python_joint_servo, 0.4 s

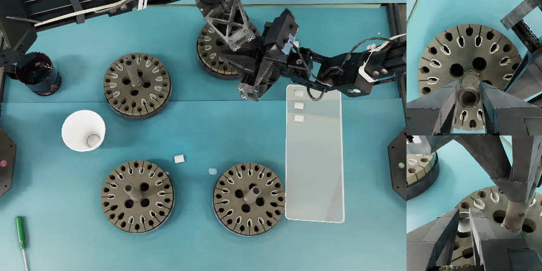R joints -31 19 46 -10 -47 6, 222 -45 71, 38 87 -32, 92 -40 -1, 8. L joints 27 33 -20 0 52 1, 269 -60 112, 19 -37 -91, -90 -44 -1, 16. Camera -157 6 797, 28 -1 -96, 0 -100 1
right.servo_j([-0.536, 0.340, 0.798, -0.181, -0.813, 0.100])
right.gripper.move(0.008)
left.servo_j([0.470, 0.581, -0.342, -0.007, 0.903, 0.012])
left.gripper.move(0.016)

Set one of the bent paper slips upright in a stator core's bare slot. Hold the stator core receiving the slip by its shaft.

right.servo_j([-0.530, 0.368, 0.798, -0.170, -0.831, 0.085])
right.gripper.move(0.000)
left.gripper.move(0.000)
